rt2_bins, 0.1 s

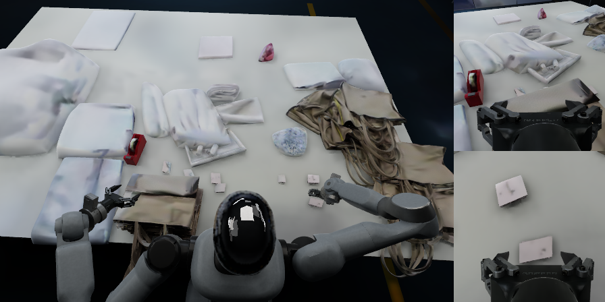R 392 -465 64, 23 -10 -97, -42 -91 -1, 91. L 295 467 320, 76 -30 -58, -37 -93 0, 102. Camera -155 41 1343, 55 1 -84, 3 -100 2

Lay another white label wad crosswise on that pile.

0 128 128 122 128 128 128 24 128 128 128 128 128 128 0
